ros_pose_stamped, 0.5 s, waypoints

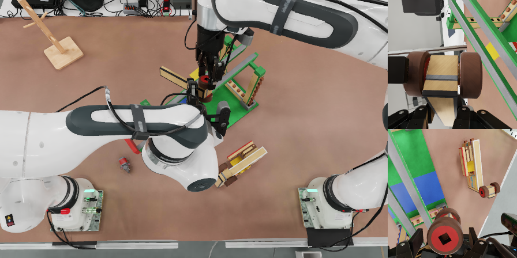R 308 -21 413, -39 5 -92, -86 -37 35, 71. L 308 30 383, 93 9 -36, -36 5 -93, 32. Camera -87 15 1036, 35 1 -94, -1 -100 -1
right_pose: {position: {x: 0.3076, y: -0.0209, z: 0.4128}, orientation: {x: 0.808, y: -0.553, z: -0.181, w: 0.090}}
right_gripper: {position: 0.0709}
left_pose: {position: {x: 0.3084, y: 0.0303, z: 0.3831}, orientation: {x: -0.587, y: 0.579, z: -0.363, w: 0.434}}
left_gripper: {position: 0.0321}

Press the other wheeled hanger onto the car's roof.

right_pose: {position: {x: 0.3134, y: -0.0203, z: 0.4247}, orientation: {x: 0.809, y: -0.552, z: -0.182, w: 0.090}}
right_gripper: {position: 0.0714}
left_pose: {position: {x: 0.3091, y: 0.0298, z: 0.3847}, orientation: {x: -0.587, y: 0.578, z: -0.365, w: 0.434}}
left_gripper: {position: 0.0005}
